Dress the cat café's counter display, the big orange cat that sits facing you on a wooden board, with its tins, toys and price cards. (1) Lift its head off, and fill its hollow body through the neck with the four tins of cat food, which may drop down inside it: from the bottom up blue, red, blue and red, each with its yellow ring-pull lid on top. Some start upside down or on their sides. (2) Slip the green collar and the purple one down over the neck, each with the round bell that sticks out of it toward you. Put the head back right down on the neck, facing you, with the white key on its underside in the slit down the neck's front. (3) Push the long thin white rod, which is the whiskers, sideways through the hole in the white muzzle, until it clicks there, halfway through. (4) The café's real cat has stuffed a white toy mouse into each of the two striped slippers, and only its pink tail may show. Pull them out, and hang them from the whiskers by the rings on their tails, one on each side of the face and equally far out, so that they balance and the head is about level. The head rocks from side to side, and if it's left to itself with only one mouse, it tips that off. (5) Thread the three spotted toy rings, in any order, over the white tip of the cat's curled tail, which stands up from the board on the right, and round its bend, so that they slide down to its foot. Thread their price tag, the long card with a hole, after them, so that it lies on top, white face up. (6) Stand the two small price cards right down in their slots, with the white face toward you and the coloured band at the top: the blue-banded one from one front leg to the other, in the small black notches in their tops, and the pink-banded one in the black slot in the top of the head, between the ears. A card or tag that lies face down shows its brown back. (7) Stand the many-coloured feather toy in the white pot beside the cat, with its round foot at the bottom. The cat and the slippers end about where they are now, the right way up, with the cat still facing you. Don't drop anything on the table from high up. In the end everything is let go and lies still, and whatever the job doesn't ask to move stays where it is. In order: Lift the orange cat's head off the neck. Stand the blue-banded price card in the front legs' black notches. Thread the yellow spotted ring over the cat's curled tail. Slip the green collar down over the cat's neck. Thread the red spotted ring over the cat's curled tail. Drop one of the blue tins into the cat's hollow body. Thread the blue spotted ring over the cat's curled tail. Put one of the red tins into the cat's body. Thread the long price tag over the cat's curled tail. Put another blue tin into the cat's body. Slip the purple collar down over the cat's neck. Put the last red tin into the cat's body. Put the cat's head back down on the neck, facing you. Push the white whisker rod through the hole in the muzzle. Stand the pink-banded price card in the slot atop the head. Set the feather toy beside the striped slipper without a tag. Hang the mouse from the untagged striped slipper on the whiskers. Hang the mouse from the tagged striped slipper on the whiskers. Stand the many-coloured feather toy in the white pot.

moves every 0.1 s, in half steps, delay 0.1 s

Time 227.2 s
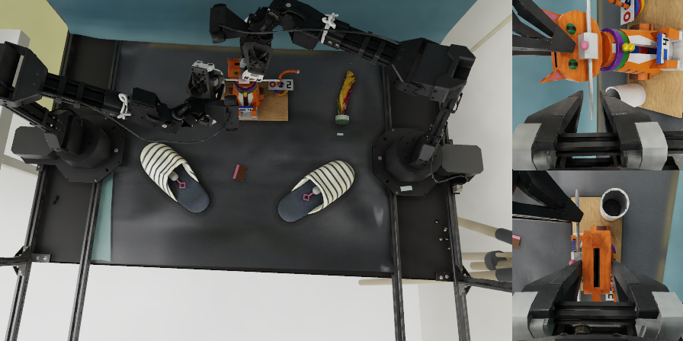C576 R495683363464593501504501600032 L478687353541554574497581442019

R502502499500500500519 L478480454493506487500
R502500501500500500519 L473480460487506474500
R511472501501498502513 L473480460484506469500
R518444499503498503500 L479484460484508469500
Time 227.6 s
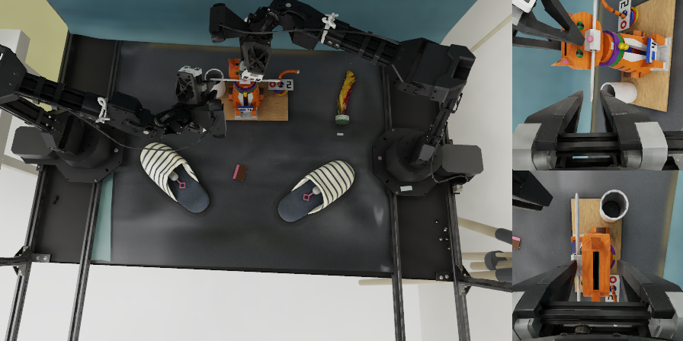C576 R494683363464593501503501600049 L474684347549553569507577436019

R517432502 L484490469489508476500
R513426480505488503500 L484492469489508476505
R513436457508478498500 L481492468487508473505
R510448454506478498500 L484494471490506478500
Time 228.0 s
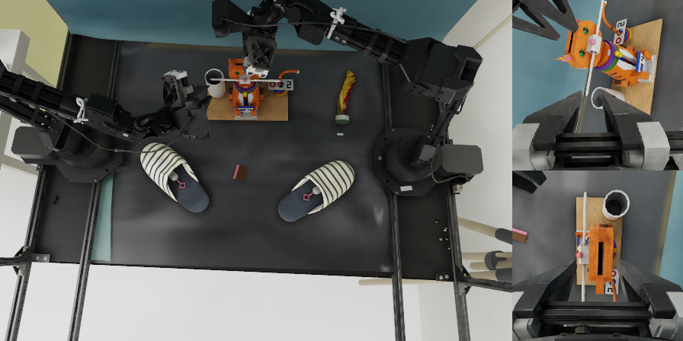C576 R497673359465594500496499600049 L471681342561548563519568429023

R502468437507472494500 L483492467489508476509
R499488428508466490500 L477492461486510471509
R497504420509462487500 L474488455484510465514
R494514417507460488500 L474486455484510465510
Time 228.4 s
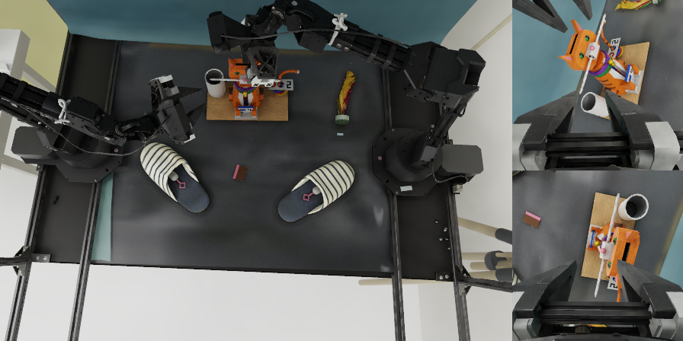C576 R497672349470595497479496598049 L467678337571542557529556422036

R496512445506472492500 L481496468492508479505
R496520447506474490500 L482496470493508481510
R495530441507470488500 L479494468489508476509
R495528452506476490500 L482498472492508479505
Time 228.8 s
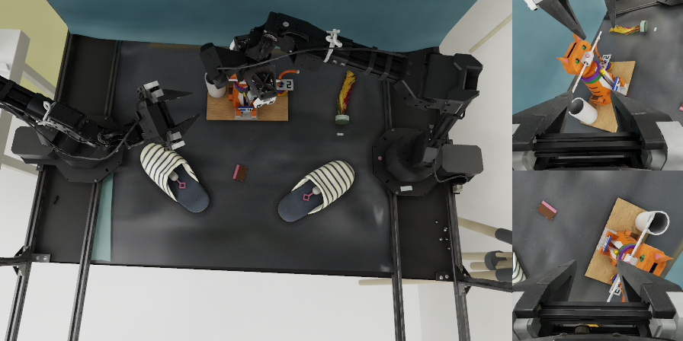C576 R495674338475597495459494591049 L464675331581532550535542416049

R495534441506472490500 L482498470492508479510
R496542439507468488500 L479496466491506473509
R496538455506476490500 L482498472493506481505
R497544449505472488500 L481496468494508479505
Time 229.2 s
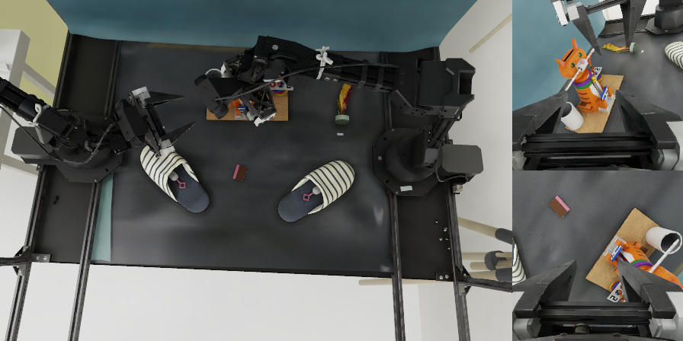C576 R494678329479598495445493583049 L461673326586524545538531413058

R497554449507468488500 L477494469491506473505
R500548463505474488500 L482496472494506479500
R499554457505472488500 L482498470494508479500
R499564457507468488500 L477496469491506473500
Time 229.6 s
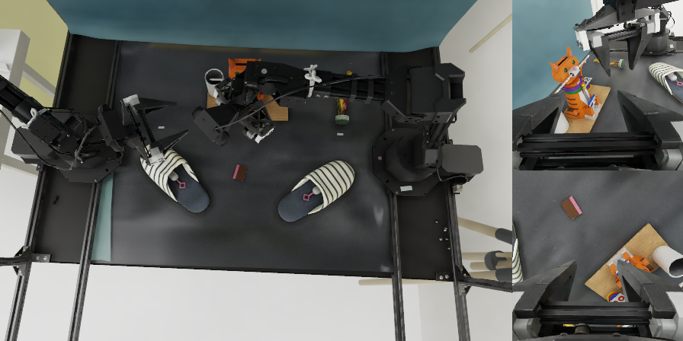C576 R492686322485599495430493571049 L457670322590512542540515409063

R500554467506476490500 L482496472495506481500
R501560465508472490500 L482496470496506478500
R502568468508468490500 L479496468493506473500
R504560476506474490500 L482500472497506480500
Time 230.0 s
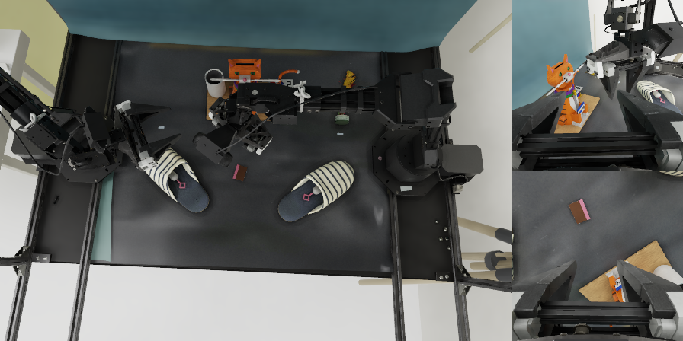C576 R491695316490599496418494557049 L454668317592500539539500408063

R505564478507474488500 L489504482504504493500
R506572482507470488500 L495508495506502500500
R506562484505474488500 L497510497507502502500
R507558488506476490500 L499510496507502502500
